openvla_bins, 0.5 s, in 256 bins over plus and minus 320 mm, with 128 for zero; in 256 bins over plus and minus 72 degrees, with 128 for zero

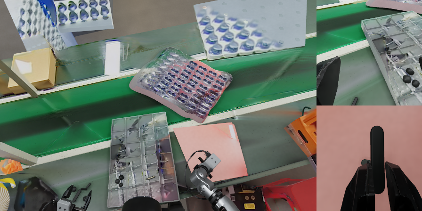R 255 278 1042, 49 -16 86, 69 67 -27, 13. L -323 354 878, 26 -72 65, 97 20 -16, 80. Camera 1138, -1 -45 -90

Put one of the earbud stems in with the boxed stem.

103 113 132 135 111 98 0 128 128 128 128 128 128 255
